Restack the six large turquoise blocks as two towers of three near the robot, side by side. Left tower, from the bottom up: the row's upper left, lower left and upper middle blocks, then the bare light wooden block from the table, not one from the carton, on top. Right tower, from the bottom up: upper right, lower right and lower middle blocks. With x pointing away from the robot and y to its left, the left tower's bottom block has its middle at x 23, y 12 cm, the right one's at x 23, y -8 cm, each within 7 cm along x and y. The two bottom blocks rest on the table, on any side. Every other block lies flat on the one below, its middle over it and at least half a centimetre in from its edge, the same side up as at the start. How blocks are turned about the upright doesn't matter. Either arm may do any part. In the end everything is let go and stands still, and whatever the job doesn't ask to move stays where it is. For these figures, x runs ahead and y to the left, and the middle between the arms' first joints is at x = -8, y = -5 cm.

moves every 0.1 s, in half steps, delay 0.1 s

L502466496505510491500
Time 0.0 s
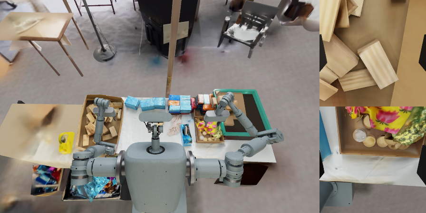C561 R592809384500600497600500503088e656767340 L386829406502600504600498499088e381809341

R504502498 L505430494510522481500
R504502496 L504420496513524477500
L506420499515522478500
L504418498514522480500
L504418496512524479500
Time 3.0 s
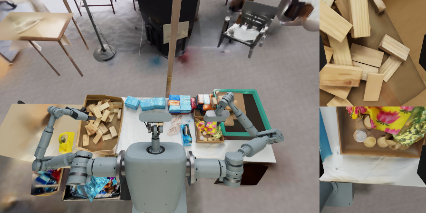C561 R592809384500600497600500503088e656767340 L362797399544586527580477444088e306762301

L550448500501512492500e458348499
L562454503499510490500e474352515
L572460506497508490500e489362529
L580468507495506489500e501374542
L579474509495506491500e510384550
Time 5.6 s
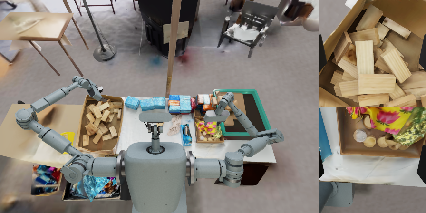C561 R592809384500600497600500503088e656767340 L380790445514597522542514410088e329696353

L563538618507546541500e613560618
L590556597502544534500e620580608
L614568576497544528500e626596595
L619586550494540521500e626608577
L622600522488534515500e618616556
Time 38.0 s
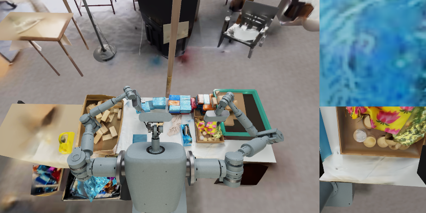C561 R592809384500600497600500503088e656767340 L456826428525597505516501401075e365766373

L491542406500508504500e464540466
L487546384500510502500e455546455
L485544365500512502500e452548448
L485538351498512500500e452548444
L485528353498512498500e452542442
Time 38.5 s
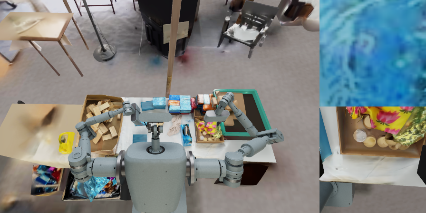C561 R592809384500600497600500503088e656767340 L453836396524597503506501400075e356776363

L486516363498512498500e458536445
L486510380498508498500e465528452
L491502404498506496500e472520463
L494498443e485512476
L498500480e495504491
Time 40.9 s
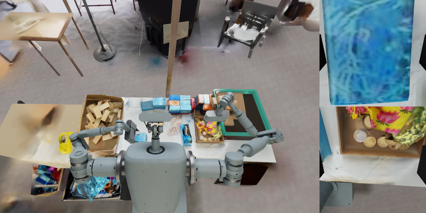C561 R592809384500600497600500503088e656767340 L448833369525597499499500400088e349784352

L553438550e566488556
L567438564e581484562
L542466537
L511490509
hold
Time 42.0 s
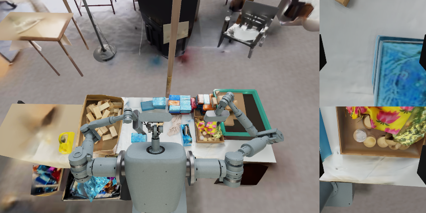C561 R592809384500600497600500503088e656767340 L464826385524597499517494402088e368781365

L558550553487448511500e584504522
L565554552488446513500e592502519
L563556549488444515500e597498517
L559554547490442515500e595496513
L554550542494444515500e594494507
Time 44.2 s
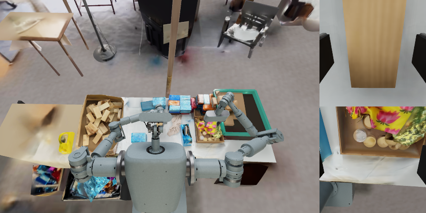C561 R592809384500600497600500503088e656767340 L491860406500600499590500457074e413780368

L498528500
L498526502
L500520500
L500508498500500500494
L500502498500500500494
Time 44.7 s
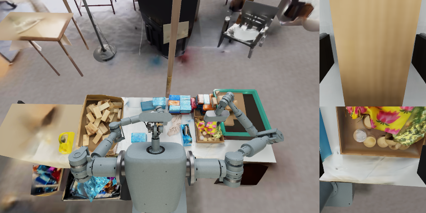C561 R592809384500600497600500503088e656767340 L490864407499600500591500458070e413780368

L500500500500500500487
L500500500500500500487
L500500500500500500487
L500500500500500500487
L500500500500500500488
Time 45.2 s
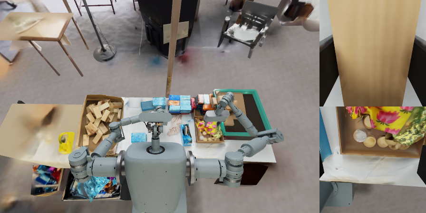C561 R592809384500600497600500503088e656767340 L491864407500600500591500458052e413780368

L500500500500500500489
L500500500500500500494
L500500500500500500494
L500452500500500500494
L500404500500500500504
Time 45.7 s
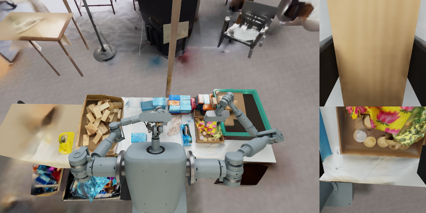C561 R592809384500600497600500503088e656767340 L491858406499600499591500458052e412777370

L502388504e484448536
L502388504e486444537
L483410490
L469432474
L482466482
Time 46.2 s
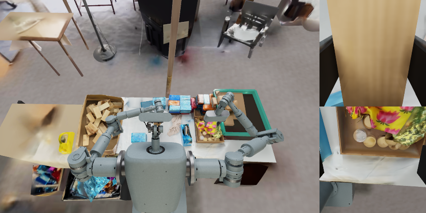C561 R592809384500600497600500503088e656767340 L488835403500600500590500457052e408770375

L496494498
hold
hold
L496496502500506498500e492498503
L488492499504518498500e475488509
L479486494508532499500e458476515
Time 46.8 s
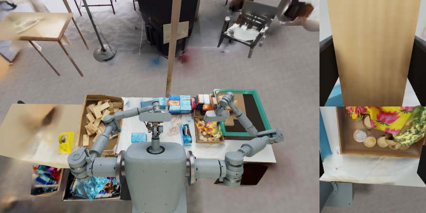C561 R592809384500600497600500503088e656767340 L486833403500600501588500452052e402768377

L465482486510546499500e439466519
L449482474512556501500e423458519
L435488456508562503500e413450518
L422494439504566504500e410446514
L414496422501566506500e411444506
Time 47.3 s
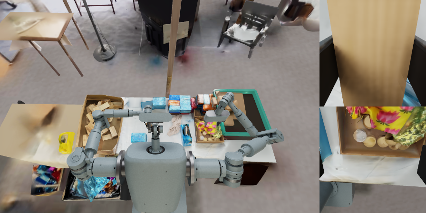C561 R592809384500600497600500503088e656767340 L472830392503600507549505413052e384758381

L410500411497564506500e413446500
L412502409493556505500e422450495
L419502420491544505500e436458493
L437498432494534503500e453470493
L462498459496518504500e474482495
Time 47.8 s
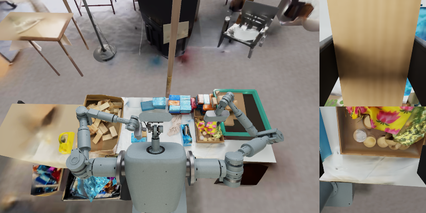C561 R592809384500600497600500503088e656767340 L451830369501600501502501400052e366746381

L486500484498506502500e492494499
hold
hold
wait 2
L500512500
L502524500
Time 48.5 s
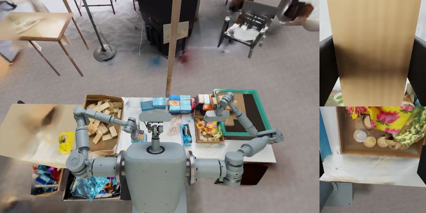C561 R592809384500600497600500503088e656767340 L449831368500600500499500400052e363745380

L500516500
L500510500
L500512500e497528492
L500506498500500500519e497526492
L500502496500500500519
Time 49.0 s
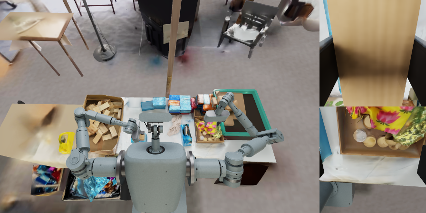C561 R592809384500600497600500503088e656767340 L449835367500600500499500400063e363749379

L500500500500500500507
hold
hold
hold
L500456500500500500518
L500410500500500500518
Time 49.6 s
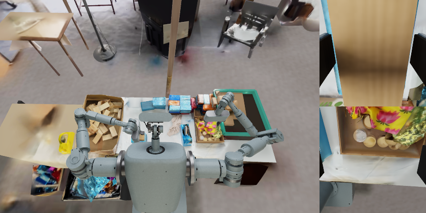C561 R592809384500600497600500503088e656767340 L449831367500600499499499400084e362747379

L487414541
L477434576
L470438587e465472490
L470438585e471478491
L484466549
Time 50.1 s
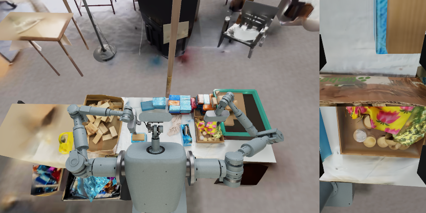C561 R592809384500600497600500503088e656767340 L443812384500600500498500400089e357738379

L497492512
hold
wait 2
R496500504e498500502
R484502512500494504500e493502507
R471506523499488510500e486506513
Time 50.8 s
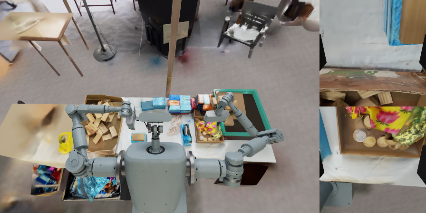C561 R590810385498600497600502506088e654767342 L442810386500600501499501400089e356736379

R458510533499484512500e480510520
R443512544500480514500e471510527
R430512552502476518500e466510532
R421514559502472520500e460510536
R412516564504468521500e453510541
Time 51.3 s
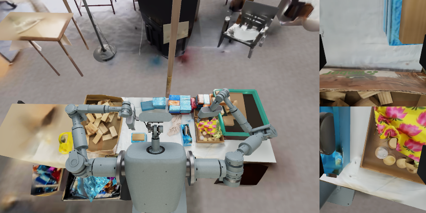C561 R574813397484599496595516526088e647769349 L442810386500600501499501400089e356736379

R404518567506466521500e447508544
R397518571510464521500e442506546
R395518572512462519500e438502547
R391522572512462517500e432498551
R391522572514462516500e428492548
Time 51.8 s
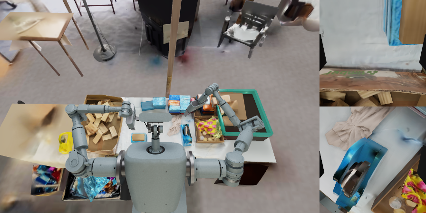C561 R546818417467594496575529559088e631770361 L442810386500600501499501400089e356736379

R391522570519460512500e426490548
R395524569521460510500e425486544
R402524567521462508500e425482542
R408524564524464505500e425478538
R415522561524464501500e426476534
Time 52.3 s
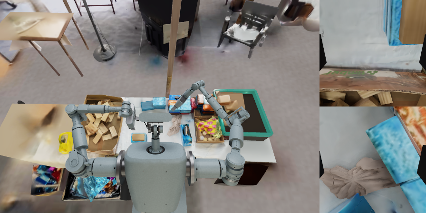C561 R519825436459591502545519587088e612766372 L442810386500600501499501400089e356736379

R421520559524466499500e426474530
R431518555525468497500e433474524
R442516550525470495500e437474521
R449512544523474495500e444476516
R459508540521476494500e450478512
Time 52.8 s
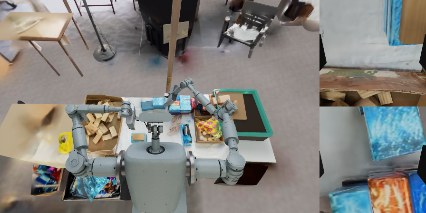C561 R502830451460591511517495598088e595760379 L442810386500600501499501400089e356736379

R464506534517480494500e455480509
R475504527513484495500e465484508
R482500520510488497500e477488505
R491500511506494497500e488494503
R498500504e496498502
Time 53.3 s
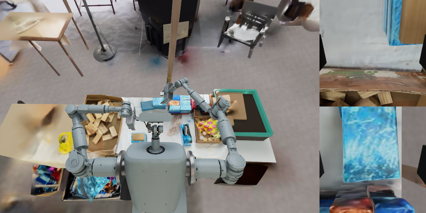C561 R496831458462591517503483598088e586756381 L442810386500600501499501400089e356736379

hold
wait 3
R498512502
R494524503500498500500
R492526503500496500500
R494528501
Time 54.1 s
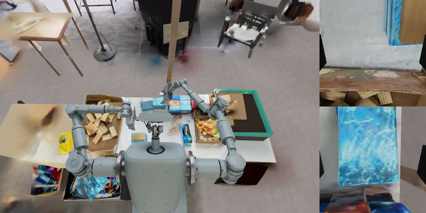C561 R495835459462591517501482598088e583757381 L442810386500600501499501400089e356736379

R494526501500496500500
R492526501
R492524501500496500500
R492524501
R490526503
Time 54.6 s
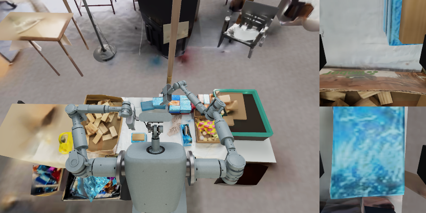C561 R494842459462591516498482598088e578758380 L442810386500600501499501400089e356736379

R488526503
R488526503
R488524503
R490526503
R490526503
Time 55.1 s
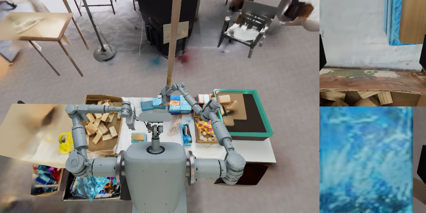C561 R491848461462591516498482598088e571759378 L442810386500600501499501400089e356736379

R490520501
R494508499500502500494
R498502498500502502494
R500502500500500500487
R502502500498500500487e492496499
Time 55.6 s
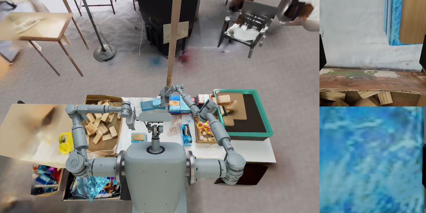C561 R489851461461591516499482598082e567760378 L442810386500600501499501400089e356736379

R500500500500500500487
R500500500500500500494
R500500500500500500494
R498474500500500500494
R502452500498500500504
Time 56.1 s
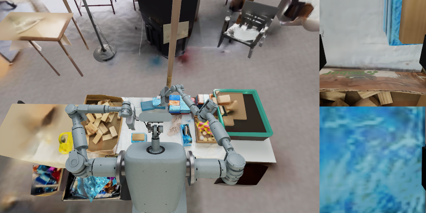C561 R489850460462591515499483599081e569759378 L442810386500600501499501400089e356736379

R502442482
R503438460
R507464475
R504494496
hold
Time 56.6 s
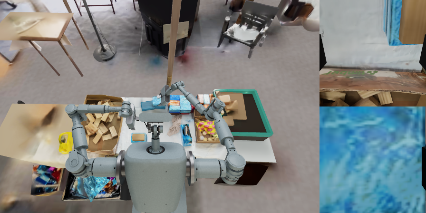C561 R490839455462591515499483599081e579759380 L442810386500600501499501400089e356736379

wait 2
R500498498e504500500
R499500494502500498500e508502499
R495500489506502497500e512502499
R492500479507502495500e518500500
R493504469507502493500e520498500
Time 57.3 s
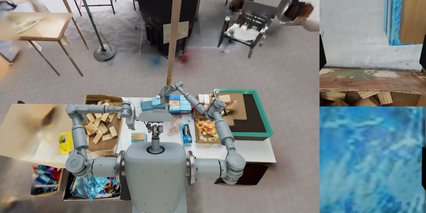C561 R488839452464591519500480598081e582759380 L442810386500600501499501400089e356736379

R490506461509502493500e526498501
R490510447509502495500e530498501
R492516433509502495500e534498500
R491520418508500497500e534498500
R493524403506498499500e536496498
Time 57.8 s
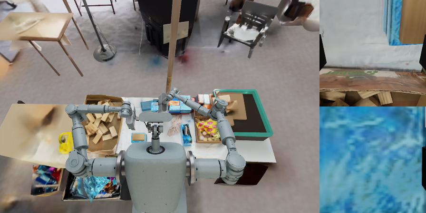C561 R485842437468591527502472596081e589758380 L442810386500600501499501400089e356736379

R500530391e536496498
R506532380502498502500e536494498
R513534371500498504500e536494498
R520534361496496504500e534494498
R526530364494498503500e530494497
